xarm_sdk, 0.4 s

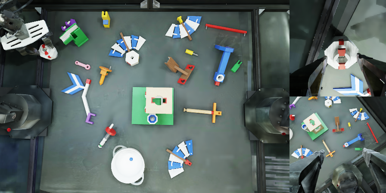R 86 -297 519, 31 50 -81, 82 -57 -4, 60. L 233 385 62, 1 0 -100, 43 -91 0, 48. Camera 2 -4 694, 9 2 -100, 1 -100 -2
right.set_servo_cartesian([85.7, -297.3, 518.7, -176.8, -35.8, 53.2])
right.set_gripper_position(850)
left.set_servo_cartesian([232.9, 385.0, 62.0, 179.8, -0.5, 25.2])
left.set_gripper_position(682)

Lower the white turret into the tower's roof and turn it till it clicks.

right.set_servo_cartesian([85.7, -297.4, 518.6, -176.8, -35.8, 53.2])
left.set_servo_cartesian([232.4, 384.5, 61.8, 179.7, -0.3, 25.0])
left.set_gripper_position(0)
